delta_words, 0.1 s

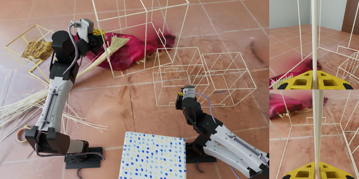R 251 761 403, -3 40 92, 100 -2 4, 3. L -135 478 544, 66 -1 75, 75 -5 -66, 3. Camera 948, 0 87 49, 100 0 0

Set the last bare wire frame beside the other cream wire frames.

R right 3 tipaway 1 tipleft 1 close 3 L right 0 tipaway 0 close 3
